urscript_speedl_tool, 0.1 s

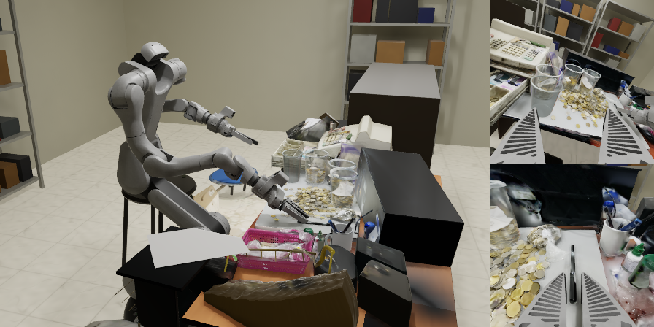R 234 816 1606, 80 58 -16, -19 0 -98, 28. L 39 639 2034, 86 38 -33, -22 -30 -93, 119. Camera 840, 0 34 94, 100 0 0

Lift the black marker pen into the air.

speedl(in_tool([-0.020, 0.002, 0.018, 0.00, 0.00, 0.00]), a=5) # right
rq_move(197) # right
speedl(in_tool([0.000, 0.000, 0.000, 0.00, 0.00, 0.00]), a=5) # left
rq_move(2) # left
